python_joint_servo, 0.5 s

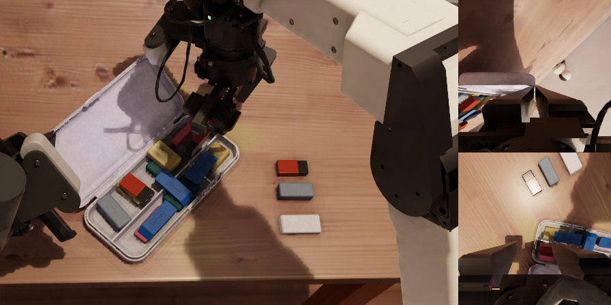R joints 29 128 106 -75 5 -29, 357 -116 67, -7 -13 -99, -86 51 0, 53. L joints -44 92 21 43 -22 34, 311 98 74, 84 -28 -45, 53 57 63, 2. Camera -22 4 696, 45 -16 -88, -6 -99 15
right.servo_j([0.505, 2.228, 1.851, -1.305, 0.087, -0.514])
right.gripper.move(0.053)
left.servo_j([-0.770, 1.609, 0.372, 0.745, -0.390, 0.590])
left.gripper.move(0.002)

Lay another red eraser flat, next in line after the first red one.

right.servo_j([0.597, 2.333, 1.934, -1.326, 0.070, -0.284])
right.gripper.move(0.054)
left.gripper.move(0.000)
